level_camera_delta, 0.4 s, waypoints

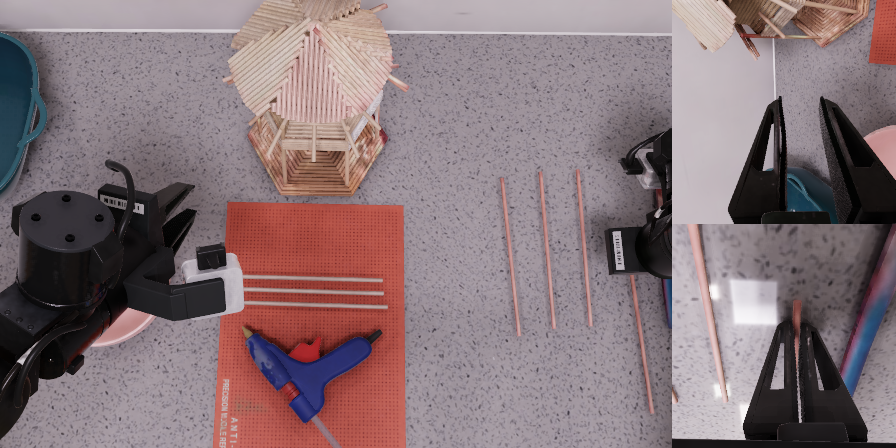R 342 844 221, -1 100 9, 100 1 3, 3. L -124 657 220, 38 59 71, 1 77 -64, 24. Camera 857, 2 95 30, 100 -2 0

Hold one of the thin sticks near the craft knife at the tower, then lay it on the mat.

R462449514503550520497 L536575532499503499501
